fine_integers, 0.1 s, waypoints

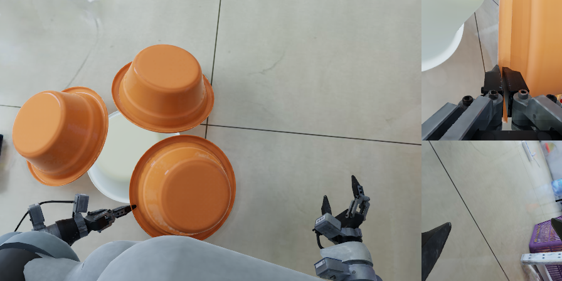R 337 -225 209, 88 24 -42, 48 -31 82, 101. L 138 254 121, 63 -69 -37, -6 -51 86, 3. Camera 114 31 1196, 23 7 -97, 30 -95 0
33662,-22548,20877,17734,14997,13477,10114,13784,25427,12064,19937,3426,7410,322

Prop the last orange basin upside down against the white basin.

33641,-22518,20851,17667,15207,13502,10140,13667,25177,11015,19898,3393,7428,0
